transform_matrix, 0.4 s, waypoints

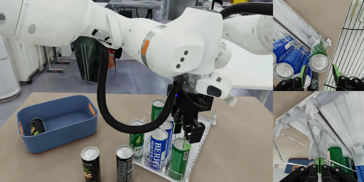R 593 -142 73, -29 55 -79, -89 -46 0, 0. L 290 -130 161, 0 1 -100, -97 -24 0, 61. Camera -153 9 562, 87 -1 -49, 0 -100 3
right matrix: 0.358 -0.889 -0.286 0.593 -0.699 -0.458 0.549 -0.142 -0.619 0.004 -0.786 0.073; gripper: 0.000
left matrix: 0.244 -0.970 -0.003 0.290 -0.970 -0.244 0.005 -0.130 -0.006 0.002 -1.000 0.161; gripper: 0.061

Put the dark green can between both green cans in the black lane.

right matrix: 0.357 -0.889 -0.287 0.593 -0.701 -0.458 0.547 -0.142 -0.618 0.006 -0.786 0.073
left matrix: 0.243 -0.970 0.000 0.290 -0.970 -0.243 0.002 -0.132 -0.002 -0.001 -1.000 0.128; gripper: 0.058
